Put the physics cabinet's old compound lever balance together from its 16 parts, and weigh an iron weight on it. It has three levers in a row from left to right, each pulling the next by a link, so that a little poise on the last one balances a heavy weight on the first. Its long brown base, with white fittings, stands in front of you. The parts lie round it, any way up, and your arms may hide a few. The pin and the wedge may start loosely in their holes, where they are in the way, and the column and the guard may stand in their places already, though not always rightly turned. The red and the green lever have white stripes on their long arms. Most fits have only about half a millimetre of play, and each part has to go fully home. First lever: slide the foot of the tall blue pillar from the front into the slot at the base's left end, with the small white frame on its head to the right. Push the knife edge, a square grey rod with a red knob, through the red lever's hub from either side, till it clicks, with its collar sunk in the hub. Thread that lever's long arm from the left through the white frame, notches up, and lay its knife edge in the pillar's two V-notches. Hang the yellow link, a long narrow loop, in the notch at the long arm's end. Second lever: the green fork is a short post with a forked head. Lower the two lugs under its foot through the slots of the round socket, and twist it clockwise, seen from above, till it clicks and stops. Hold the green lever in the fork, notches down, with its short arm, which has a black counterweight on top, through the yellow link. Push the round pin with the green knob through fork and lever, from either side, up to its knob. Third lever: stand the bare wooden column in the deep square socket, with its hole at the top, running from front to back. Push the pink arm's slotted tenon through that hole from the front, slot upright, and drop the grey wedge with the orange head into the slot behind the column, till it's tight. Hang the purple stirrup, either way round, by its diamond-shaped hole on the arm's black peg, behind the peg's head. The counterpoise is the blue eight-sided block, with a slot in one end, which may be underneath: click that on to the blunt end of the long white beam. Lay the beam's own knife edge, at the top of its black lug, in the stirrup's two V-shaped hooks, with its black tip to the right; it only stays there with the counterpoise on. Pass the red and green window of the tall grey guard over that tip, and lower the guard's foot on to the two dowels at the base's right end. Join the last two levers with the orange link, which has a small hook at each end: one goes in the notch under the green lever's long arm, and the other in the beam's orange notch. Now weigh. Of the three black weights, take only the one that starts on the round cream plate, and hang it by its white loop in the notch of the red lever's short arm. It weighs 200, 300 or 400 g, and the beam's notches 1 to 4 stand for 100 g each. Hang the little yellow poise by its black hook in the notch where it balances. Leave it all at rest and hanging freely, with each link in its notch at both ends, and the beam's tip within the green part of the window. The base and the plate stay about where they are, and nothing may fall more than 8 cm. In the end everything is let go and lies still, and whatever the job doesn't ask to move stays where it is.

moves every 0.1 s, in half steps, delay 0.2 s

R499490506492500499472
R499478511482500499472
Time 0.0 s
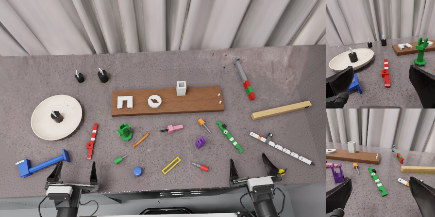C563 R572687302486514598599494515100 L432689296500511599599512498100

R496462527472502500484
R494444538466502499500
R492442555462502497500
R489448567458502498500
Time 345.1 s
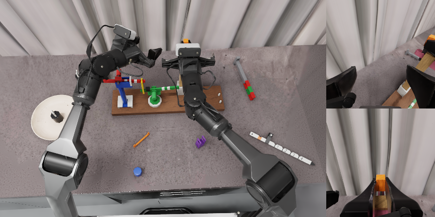C563 R520637381492508599600504508014 L491646382559541570578494438089

R498512504
R497512502
R498512501
R498510501
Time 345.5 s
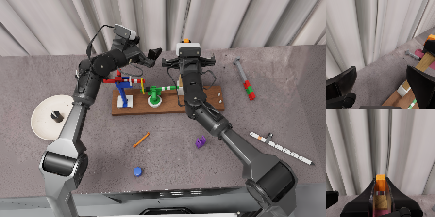C563 R520637381492509599600505508014 L491646382559541570578494438089

R498510501
R498510501
R498510501
R498508501
R498508501
R498508501
R498508501
R498508501
R498506501
R498506501
R498506501
R498506501
R498506501
R498506501
R500504500
R498506501
R498504501
R498504501
R498504501
R500504500
R500504500
R500500500
R500496500498498501490
R502492499
R502488499501498502490
R502488499502498503514
R503490498501500504512
R503488498501500502509
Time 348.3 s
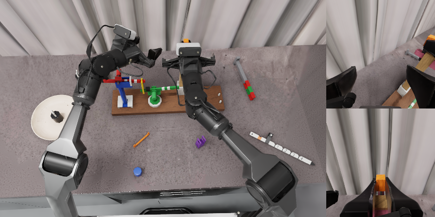C563 R520637381491509599600504508015 L491646382559541570578494438089

R505474496
R505474496
R505474496
R505474496
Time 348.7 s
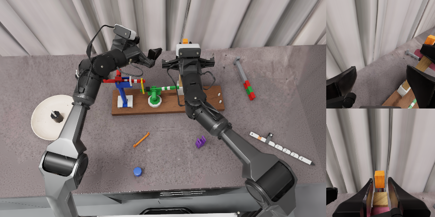C563 R520639381491511599599505508025 L491646382559541570578494438089

R505476496
R503478498
R503480498
R503480498
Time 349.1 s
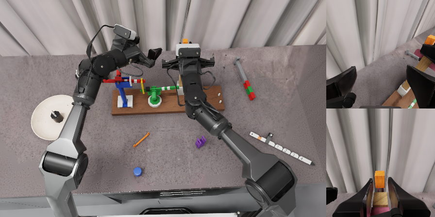C563 R520639381491511599600505508025 L491646382559541570578494438089

R503482498
R503482498
R503484498
R503484498
R503488498
R503490498
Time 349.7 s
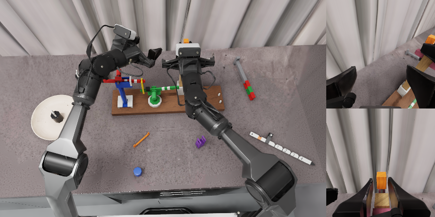C563 R520639381491511599600505509025 L491646382559541570578494438089

R503492498
R502492499
R502492499
R502494499
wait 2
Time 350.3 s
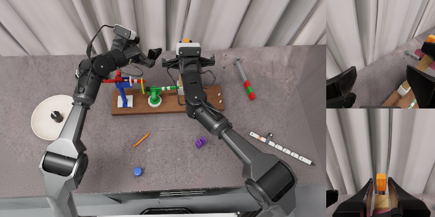C563 R520638381491510599600505508025 L491646382559541570578494438089

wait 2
R499500493
R499502483
R501502466
R500506454
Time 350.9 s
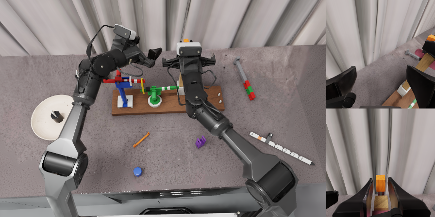C563 R520637381491510599599505508025 L491646382559541570578494438089

R502506448
R501506443
R519494444495502504523
R538480445492500509523
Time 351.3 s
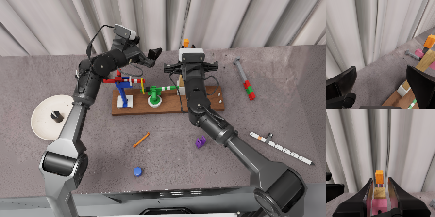C563 R521636374490509599599506509025 L491646382559541570578494438089

R551496442482498509512
R550522437474496506500
R536544446470492501500
R517568448468486498500
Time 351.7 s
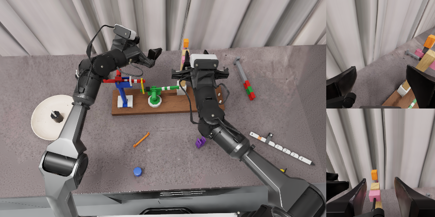C563 R528630363490511599599512509048 L491646382559541570578494438089

R506584449465484495500
R494586454467480493500
R485592456468478492500
R480594455471476492500
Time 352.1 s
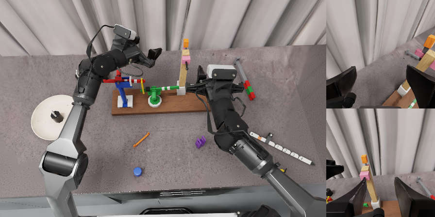C563 R536636353487526596598515509048 L491646382559541570578494438089

R475594456471474492500
R472594456474472493500
R470594455474472493500
R468590456476472496500
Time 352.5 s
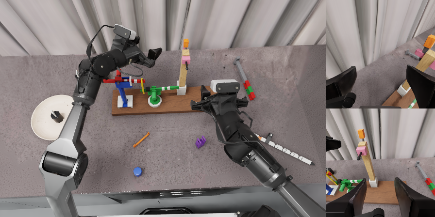C563 R538647344482541589598513514048 L491646382559541570578494438089

R468590456478472495500
R467590455479472496500
R468586456481472495500
R469586458482472496500
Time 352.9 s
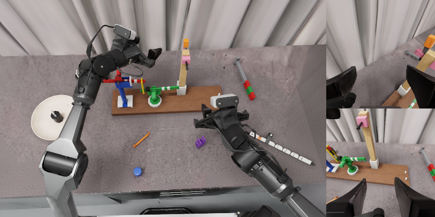C563 R539659334476553581597510522048 L491646382559541570578494438089

R471586457483472495500
R472584458485474497500
R475580461486476498500
R475572466489478499500
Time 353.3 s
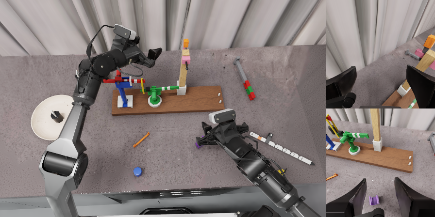C563 R540671325472563572595506532048 L491646382559541570578494438089

R475562474490482500500
R474554480491484502500
R471542490492488503500
R471536492494488505500
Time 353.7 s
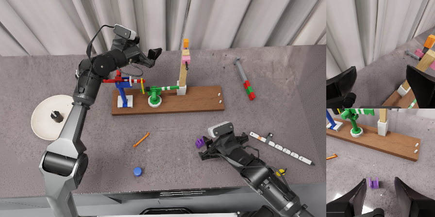C563 R542681318469569566592503540048 L491646382559541570578494438089

R472532497495490507500
R472532497495490507500
R473530498495492507500
R474530500495494507500
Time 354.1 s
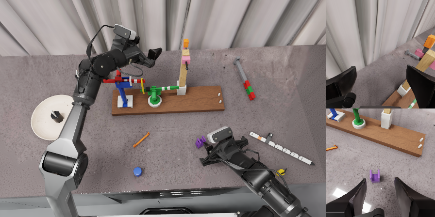C563 R542685315468571563590501544048 L491646382559541570578494438089

R474530500495494507500
R474530500495494507500
R471524502495494507500
R471518505495496509500
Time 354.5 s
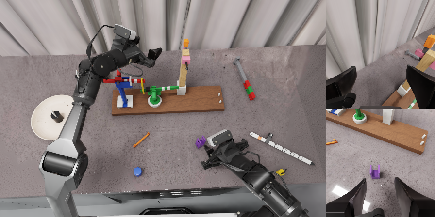C563 R543687313468572561589500546048 L491646382559541570578494438089

R469516506496496511500
R471516508496496511500
R471516508495498509500
R472516510496498508500
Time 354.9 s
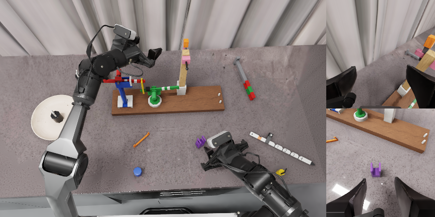C563 R543688312468573560588500547048 L491646382559541570578494438089

R475514510496498508500
R479510506498498507500
R485504504
R494500502
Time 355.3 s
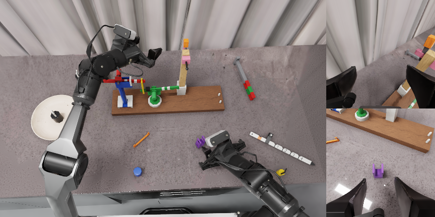C563 R540690313466573559588503547048 L491646382559541570578494438089

hold
hold
hold
R495510509
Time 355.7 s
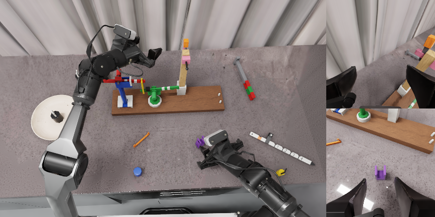C563 R539690314464573559588504547048 L491646382559541570578494438089

R489520519
R486526524
R487524523
R492518522503502500500
R497510515
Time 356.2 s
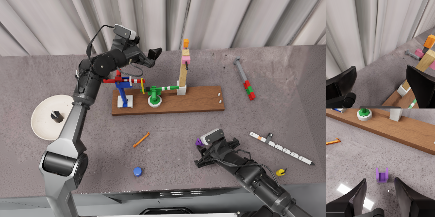C563 R537693316464573558587505549048 L491646382559541570578494438089

R500506513
R499506511
R497508512
R498510514
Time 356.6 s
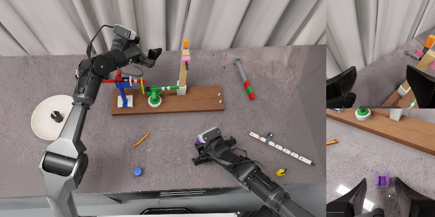C563 R536696318464573559588505548048 L491646382559541570578494438089

R498510514
R500506510
R503500508
R507496505
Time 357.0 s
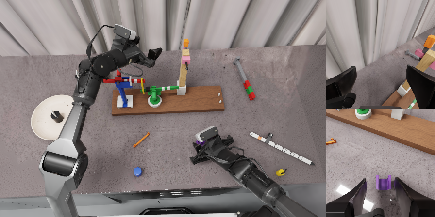C563 R534698320464573558587504549048 L491646382559541570578494438089

R505496503
R507496502
R507496502
R505496503
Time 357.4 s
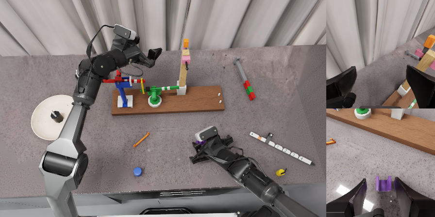C563 R534698320464573558587504548048 L491646382559541570578494438089

R504496502
R503496500
R500496500
hold
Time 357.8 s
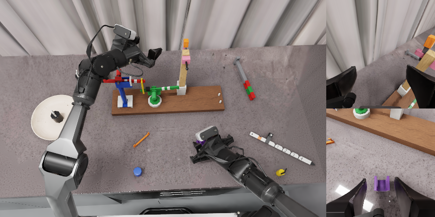C563 R535698320465573559588504548048 L491646382559541570578494438089

hold
R500498500502500499460
R500498500502500499460
R499500498500500500467
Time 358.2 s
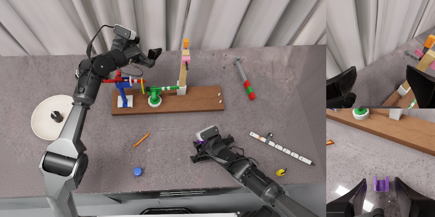C563 R535698320465572559588504547041 L491646382559541570578494438089

R498500497500498500478
R498500497499498498478
R499500498499498498478
hold
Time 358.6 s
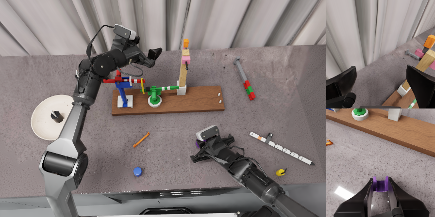C563 R535698321465572560588503547024 L491646382559541570578494438089

hold
R500484500
R500468500
R500456500
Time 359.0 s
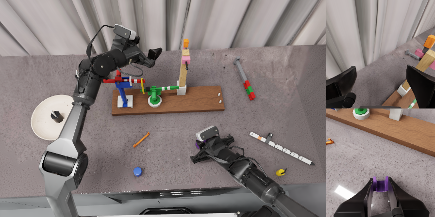C563 R535698320465573559588503548024 L491646382559541570578494438089

R500452500
R500468500
R500484500
R500494500
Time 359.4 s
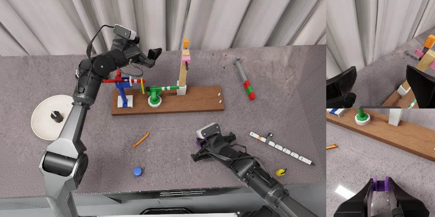C563 R535692320465573559588503548024 L491646382559541570578494438089

R500496503
R500496503
R500494503
R500496503
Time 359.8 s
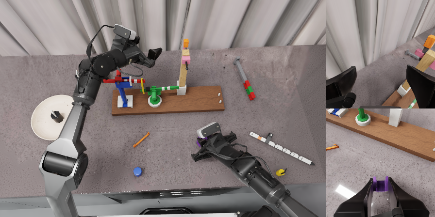C563 R535691320465573559588503548024 L491646382559541570578494438089

hold
hold
hold
R498498501498506507490 L501482489498498494460
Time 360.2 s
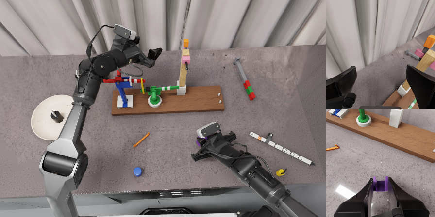C563 R535691320465573559587503548024 L491646382559541570578494438089

R493496501494510512490 L503464478498496488460
R488492502491516520490 L503444459497494480465
R483492501487518526490 L505432448496494475484
R482494499486516524490 L503434452496494475494
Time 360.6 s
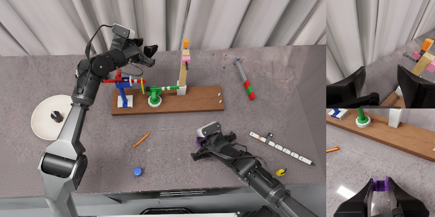C563 R535690320464572559589506546024 L491643380559540570579491439051

R482496499485516522490 L500438449494494474500
R480496501483516524490 L499442444492492473500
R480498501483516524490 L499446444490492472500
R479498499481516525490 L497448441489492470500
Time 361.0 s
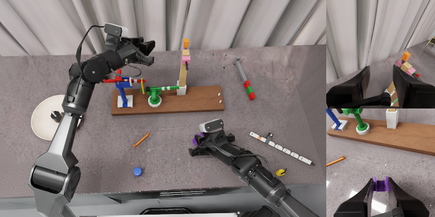C563 R532688320461571558591521536024 L492630371561533572579480442040

R479498499481516525490 L493454439489492470500
R480496501481516525490 L491460443489492470500
R480496501481518525490 L491466441486494470500
R481494502480518526490 L490472439485494468500
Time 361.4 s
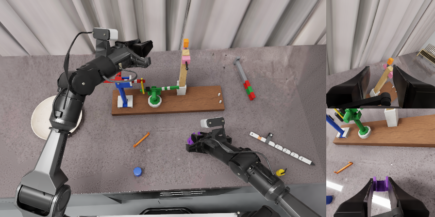C563 R529687320456570556590535526024 L490619360563526574577465447040

R481496502481518525490 L491482446485494471500
R480494501481516525490 L488490443483494472500
R478492502481518528490 L485498443482494471500
R480492501483516524490 L488506453482494474500
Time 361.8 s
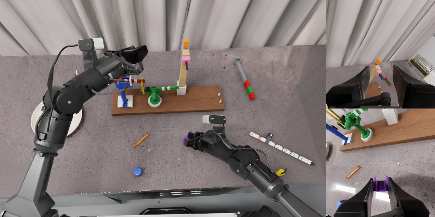C563 R526685320452569554586549514024 L488611347564519575572449452040

R478492502481518525490 L487520454479494473500
R478490502480518526490 L484532451475494474500
R477492500481514525490 L487540462475494479500
R476490499480514526490 L488558469474494483500
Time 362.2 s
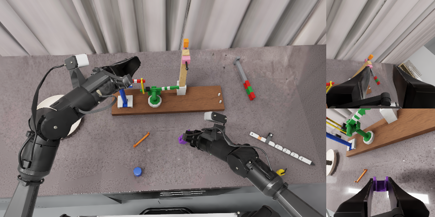C563 R524684320449567553580560501024 L484607334564514576564435458040

R477490500480514526490 L487578477472494487500
R480490501481514525490 L489588486473494491500
R478486502478518527490 L493594501473494498500
R474484503475520533490 L497596512477496503500
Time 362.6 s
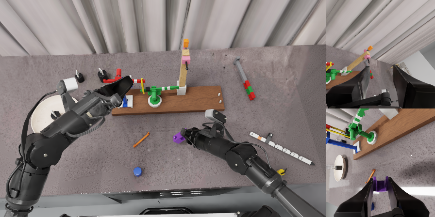C563 R520682320444565551571570489024 L481612323564515576556424467040

R471478502470522536490 L503576523481496505500
R468478502470520539490 L505556529487498506500
R468476502469520538490 L506538531491498505500
R471476502469520538490 L505534532492498506500
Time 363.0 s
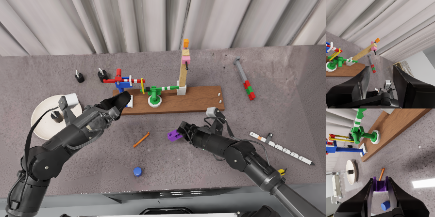C563 R516679320439561550557578473024 L479621320563519575555421474040

R471474502469520538490 L506534533492498506500
R471472502469520538490 L508534532492498506500
R470470501467518539490 L506532531492498506500
R470470501467518539490 L505526522494500505500
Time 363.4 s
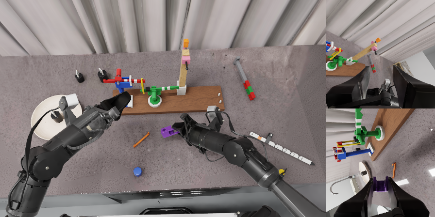C563 R511674321433556548537582456024 L479621320563520575555420475040

R472470500465516540490 L502516512
R472468500465516540490 L501506504
R472466500465514540490
R472464500465514540490
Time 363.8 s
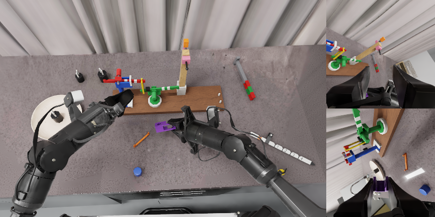C563 R506670322428550548515579440024 L480625323562523575557421477040

R473462498464514539490
R472462497463512540490
R472460497463510540490
R472460497464508541490
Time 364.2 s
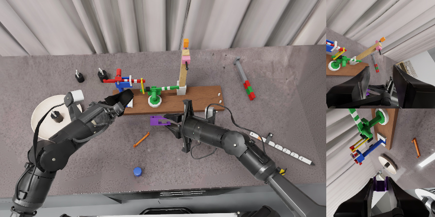C563 R502664323423543548494569428024 L480625324562524575557421478040

R473458496462508543490
R475456494462508543490
R474454493461506541490
R474452493462506543490
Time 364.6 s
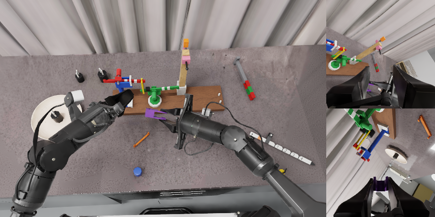C563 R498658325419535548475553419024 L480625324562524575557421478040

R474450493462504543490
R475450491461502544490
R477448493461502544490
R480448491464500541490
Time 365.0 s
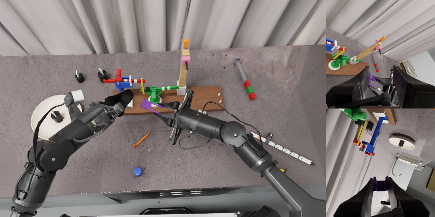C563 R495651326417527548461532414024 L480625323562524575557421478040

R483458488472496532490
R484462487475494530490
R485466484478494527490
R485466481478492527490
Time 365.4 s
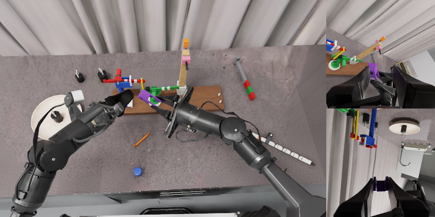C563 R493645328416520550452512413024 L480625323562524575557421478040

R485466481480492526490
R485470478485492520490
R487470477485492520490
R488468479483490521490
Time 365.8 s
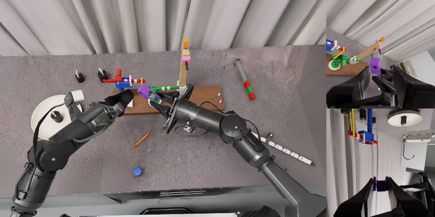C563 R492642330415516550449501414024 L480625323562524575557421478040

R485468478485490522490
R487472477488490520490
R489476476491490515490
R489480476493488511490
